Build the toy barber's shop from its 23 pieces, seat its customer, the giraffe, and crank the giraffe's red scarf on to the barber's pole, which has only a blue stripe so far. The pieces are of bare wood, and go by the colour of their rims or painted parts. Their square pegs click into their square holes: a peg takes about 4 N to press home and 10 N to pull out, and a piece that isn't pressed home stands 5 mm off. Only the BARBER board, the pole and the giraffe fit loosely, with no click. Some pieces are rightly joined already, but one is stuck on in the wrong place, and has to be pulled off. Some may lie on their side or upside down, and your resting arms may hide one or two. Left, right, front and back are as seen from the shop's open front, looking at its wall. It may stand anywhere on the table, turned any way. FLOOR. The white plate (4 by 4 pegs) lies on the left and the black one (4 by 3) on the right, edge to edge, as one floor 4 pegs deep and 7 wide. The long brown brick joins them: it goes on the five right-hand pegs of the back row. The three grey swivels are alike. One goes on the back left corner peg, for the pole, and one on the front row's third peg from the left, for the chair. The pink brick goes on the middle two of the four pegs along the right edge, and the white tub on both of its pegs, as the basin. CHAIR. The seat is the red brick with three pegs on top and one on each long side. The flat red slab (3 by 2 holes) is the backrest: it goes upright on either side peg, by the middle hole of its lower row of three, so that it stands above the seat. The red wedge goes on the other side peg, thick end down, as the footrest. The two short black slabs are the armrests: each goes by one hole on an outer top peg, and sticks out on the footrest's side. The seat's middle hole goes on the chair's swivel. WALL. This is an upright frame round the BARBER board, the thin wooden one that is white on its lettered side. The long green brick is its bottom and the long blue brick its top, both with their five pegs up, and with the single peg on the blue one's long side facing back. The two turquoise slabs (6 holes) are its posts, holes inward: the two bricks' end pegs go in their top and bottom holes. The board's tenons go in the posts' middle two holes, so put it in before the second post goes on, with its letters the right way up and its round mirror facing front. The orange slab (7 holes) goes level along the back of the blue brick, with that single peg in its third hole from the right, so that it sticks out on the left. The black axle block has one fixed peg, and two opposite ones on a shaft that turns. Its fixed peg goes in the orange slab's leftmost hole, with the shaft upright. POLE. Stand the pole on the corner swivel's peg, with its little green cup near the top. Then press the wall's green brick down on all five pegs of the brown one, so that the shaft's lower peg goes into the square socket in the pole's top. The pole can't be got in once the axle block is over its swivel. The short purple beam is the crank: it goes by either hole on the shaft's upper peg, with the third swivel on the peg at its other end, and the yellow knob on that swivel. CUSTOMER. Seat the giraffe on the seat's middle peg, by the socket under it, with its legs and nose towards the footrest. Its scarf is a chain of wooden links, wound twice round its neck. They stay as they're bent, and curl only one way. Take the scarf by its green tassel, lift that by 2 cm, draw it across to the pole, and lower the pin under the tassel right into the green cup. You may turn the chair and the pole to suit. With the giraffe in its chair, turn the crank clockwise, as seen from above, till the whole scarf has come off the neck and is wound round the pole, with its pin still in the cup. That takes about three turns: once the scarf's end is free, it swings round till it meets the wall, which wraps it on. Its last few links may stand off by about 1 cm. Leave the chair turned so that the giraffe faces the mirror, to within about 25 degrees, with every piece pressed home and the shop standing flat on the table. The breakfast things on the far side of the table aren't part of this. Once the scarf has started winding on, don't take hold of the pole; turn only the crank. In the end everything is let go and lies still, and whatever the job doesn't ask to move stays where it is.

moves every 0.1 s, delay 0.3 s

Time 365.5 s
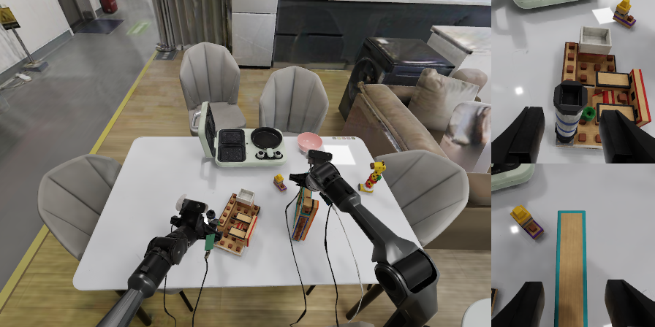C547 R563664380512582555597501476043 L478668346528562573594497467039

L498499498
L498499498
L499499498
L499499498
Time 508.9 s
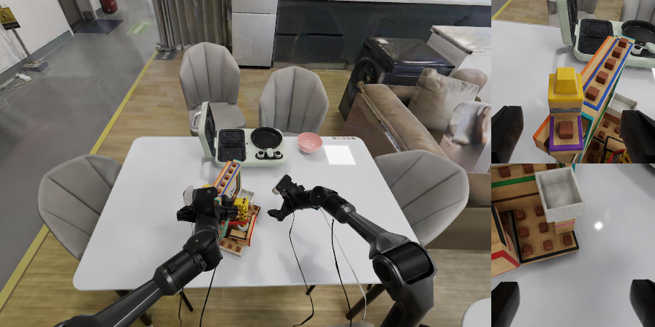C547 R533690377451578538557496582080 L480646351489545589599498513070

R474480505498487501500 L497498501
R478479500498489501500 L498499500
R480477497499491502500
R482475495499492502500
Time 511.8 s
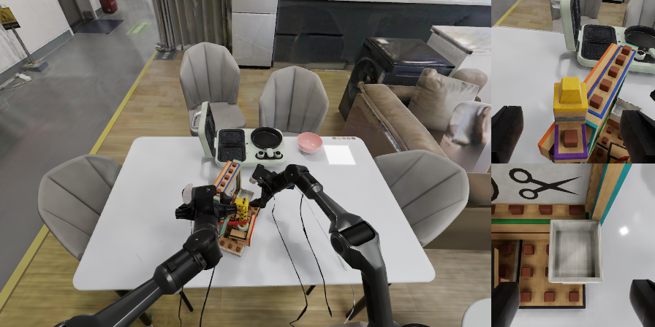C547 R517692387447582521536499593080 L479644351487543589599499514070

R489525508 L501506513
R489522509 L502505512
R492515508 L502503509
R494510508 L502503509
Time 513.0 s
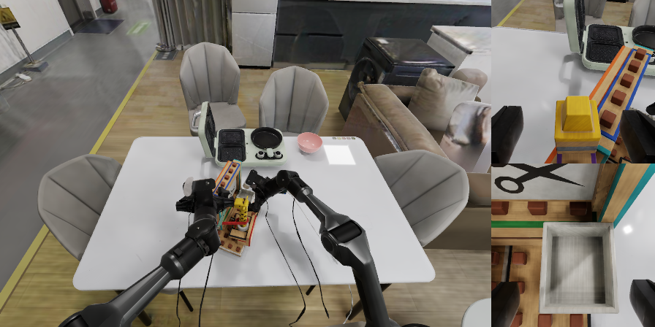C547 R512703389447582520536501593080 L476649360485544589599501516070

R500501504501501500460 L502498500500500498460
R500501503501501500460 L502498500500500498460
R500501502501501500473 L502498500501501498463
R500501502500500500487 L501499499500500498483
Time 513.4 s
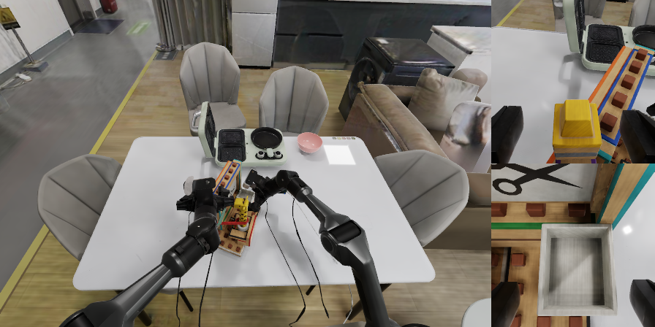C547 R511703390447582520536501593073 L476650361485544589599501516062

R500501502500500500487 L501499499500500498487
R500501501501500500487 L501499499500500499487
L501500499500500499487
hold
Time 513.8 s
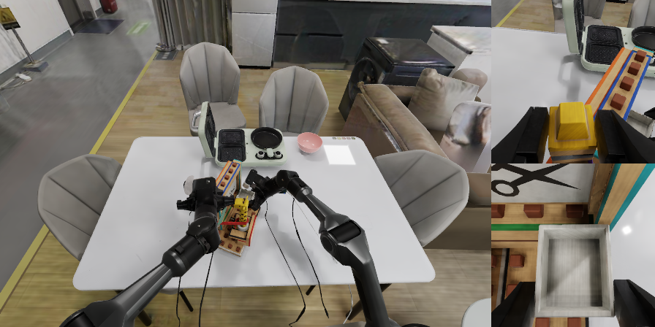C547 R511703390447582520536501593052 L476649361486543589599501516032

hold
hold
hold
hold
hold
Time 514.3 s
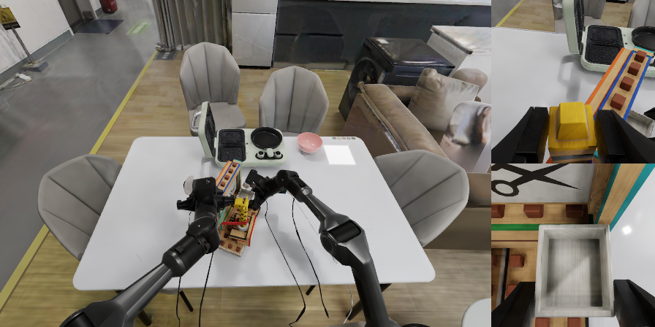C547 R511703390447582520536501593052 L476649361486543589599500516032

R503515496497500497490
R506529491494499495490
R506528491494499495490
R510541486491498493490
R514554481487497490490
R515556480487497489490
R515557478486497489490
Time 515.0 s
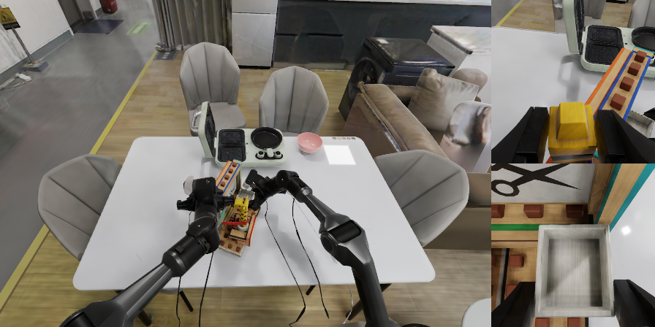C547 R511703390447582521537500593052 L476649361486543589599500516032

R516560477485496489490
R516560477485496489490 L503500501
R516559477485496489490 L507501502
R516559477485496489490 L513500501
R516559477485496489490 L519500500
R516559477485496489490 L522501495
R516559476485496489490 L524501490
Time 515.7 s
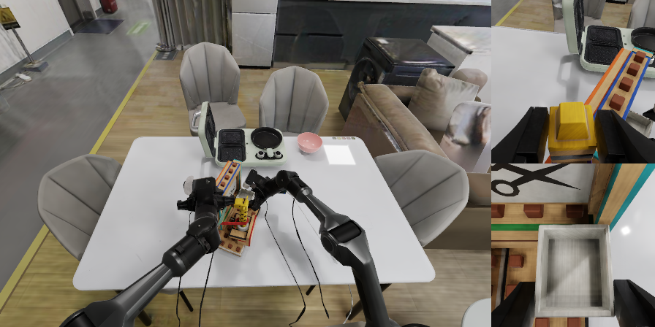C547 R511703390447582521537500593052 L477649361486543589599499516032

R515559476485496489490 L520501482
R515559476485496489490 L515501478
R516559477485496489490 L507501475
R516559477485496489490 L500501473
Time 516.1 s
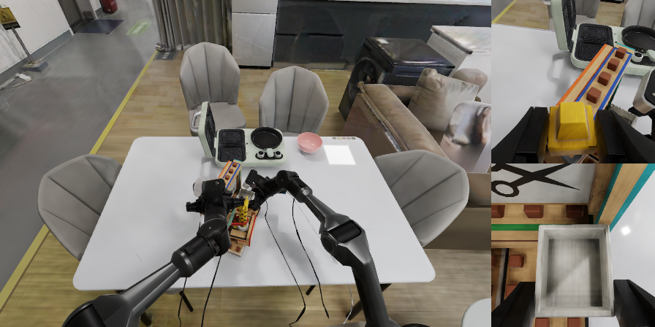C547 R511703390447582521537500593052 L485649359487544589599498515031

R516559477485496489490 L491502474
R516559477485496489490 L487502477
R516559477485496489490 L481502482
R515559476485496489490 L477501486500500503490
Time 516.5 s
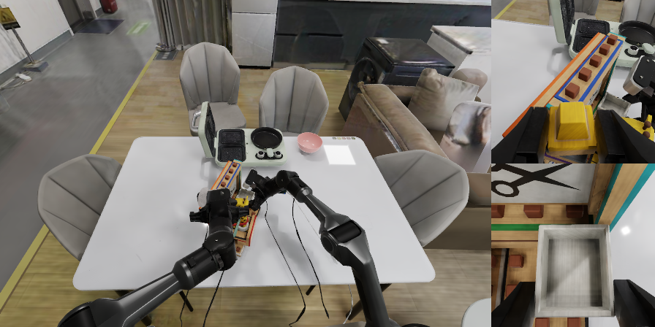C547 R511703390447582521537500593052 L487649351487544589599498516031

R515559476485496489490 L475501494500501504490
R516559477485496489490 L473501499500501504490
R516559477485496489490 L474501507500501504490
R516559477485496489490 L474501513500500504490
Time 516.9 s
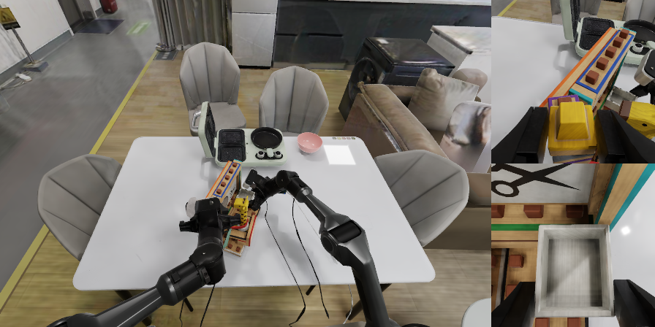C547 R511703390447582521537500593052 L480650346487544589599497516031

R516559477485496489490 L478501519500499504490
R516559477485496489490 L482501524500499504490
R515559476485496489490 L490500527500500504490
R515559476485496489490 L497500530500500505490
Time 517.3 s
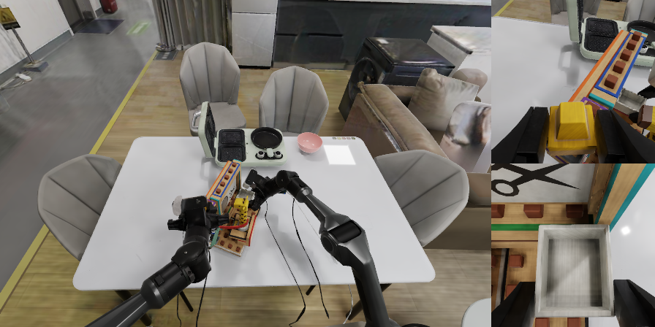C547 R511703390447582521537500593052 L473650347489544589599496514031

R516559477485496489490 L505500530500500504490
R516559477485496489490 L512500528500500503490
R516559477485496489490 L519500523
R516559477485496489490 L524500519
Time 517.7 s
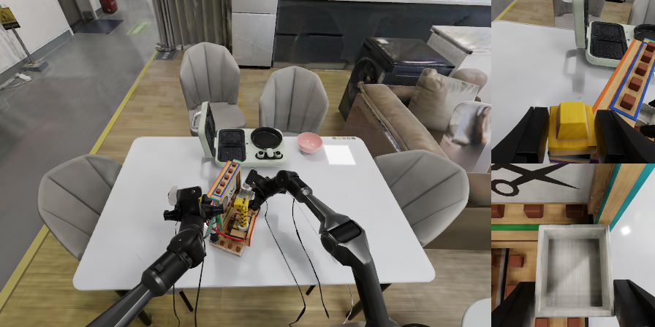C547 R511703390447582521537500593052 L470650355488544589599497515031

R516559477485496489490 L526500511
R515559476485496489490 L528500504
R515559476485496489490 L527500496
R516559477485496489490 L526500490
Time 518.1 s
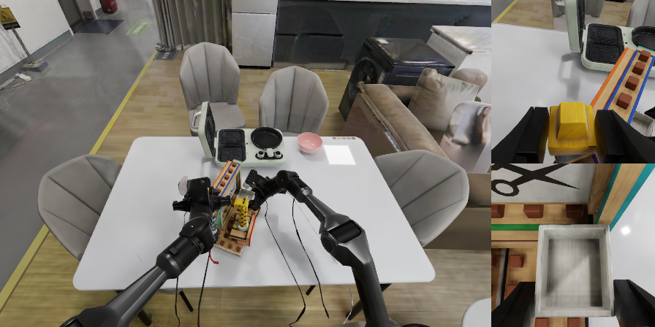C547 R511703390447582521537500593052 L475649361487544589599498515031

R516559477485496489490 L521501484
R516559477485496489490 L516501479
R516559476485496489490 L509501485
R516559477485496489490 L503501485
